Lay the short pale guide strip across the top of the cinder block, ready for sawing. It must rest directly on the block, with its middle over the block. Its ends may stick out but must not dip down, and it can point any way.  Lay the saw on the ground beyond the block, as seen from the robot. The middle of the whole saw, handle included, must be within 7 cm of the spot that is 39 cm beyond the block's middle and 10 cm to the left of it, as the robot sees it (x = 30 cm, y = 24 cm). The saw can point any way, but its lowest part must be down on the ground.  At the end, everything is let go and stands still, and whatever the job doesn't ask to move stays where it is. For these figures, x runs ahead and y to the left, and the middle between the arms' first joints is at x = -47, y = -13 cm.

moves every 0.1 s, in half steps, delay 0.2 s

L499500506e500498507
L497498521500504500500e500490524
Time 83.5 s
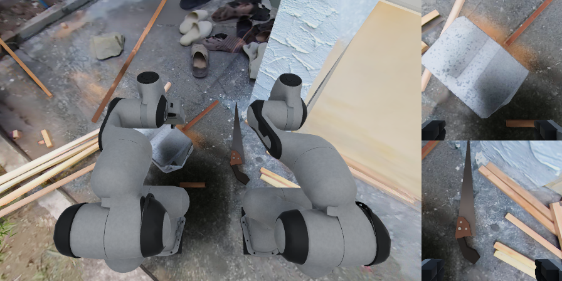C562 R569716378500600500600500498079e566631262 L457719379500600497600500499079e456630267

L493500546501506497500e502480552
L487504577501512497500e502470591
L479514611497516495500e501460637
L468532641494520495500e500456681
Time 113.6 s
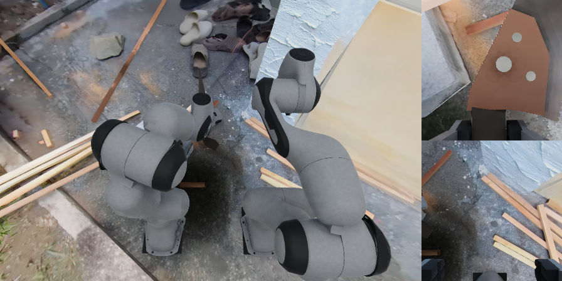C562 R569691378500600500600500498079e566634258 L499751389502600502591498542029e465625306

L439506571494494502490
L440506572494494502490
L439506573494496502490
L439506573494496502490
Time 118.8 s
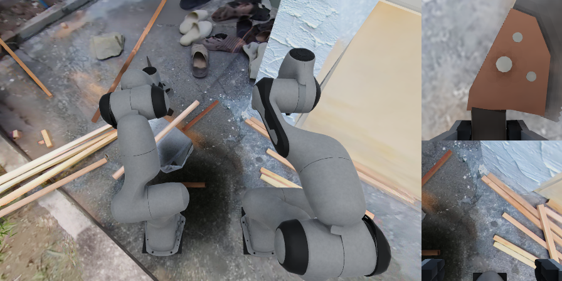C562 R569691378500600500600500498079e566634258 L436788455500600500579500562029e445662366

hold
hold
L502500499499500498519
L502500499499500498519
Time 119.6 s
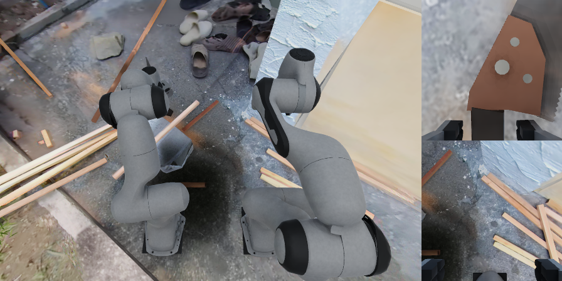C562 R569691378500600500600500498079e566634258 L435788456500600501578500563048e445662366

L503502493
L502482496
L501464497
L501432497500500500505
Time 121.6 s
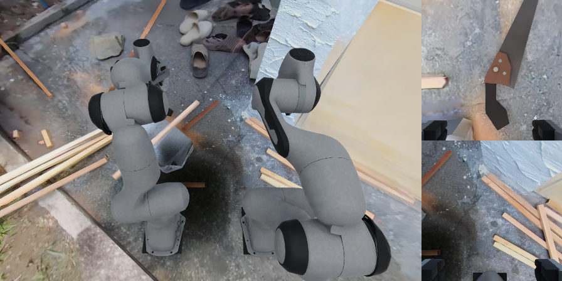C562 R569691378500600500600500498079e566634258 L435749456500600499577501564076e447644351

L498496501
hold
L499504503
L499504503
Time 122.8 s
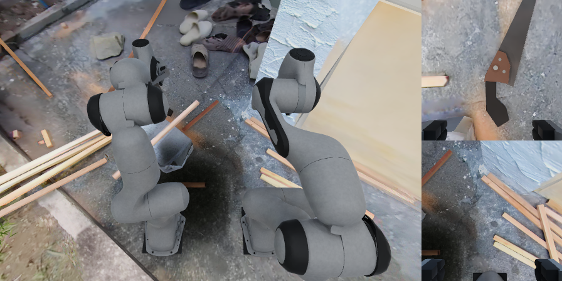C562 R569691378500600500600500498079e566634258 L435748455501600500578499563076e448643349

L501502504
L501502504
L501502504
L501502504
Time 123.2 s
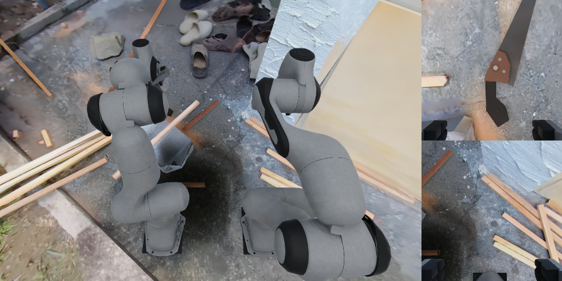C562 R569691378500600500600500498079e566634258 L436748455501600500578499563076e448643349

L498502504
L498502504
L498502504
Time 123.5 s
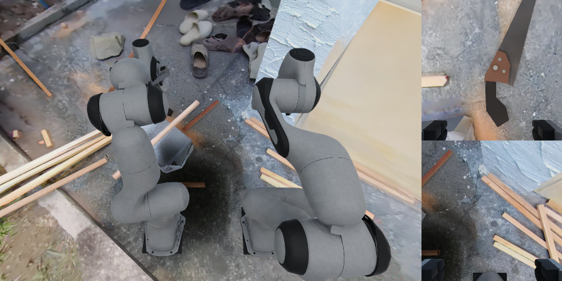C562 R569691378500600500600500498079e566634258 L436748455501600500578499563076e448643349

L498502504
done
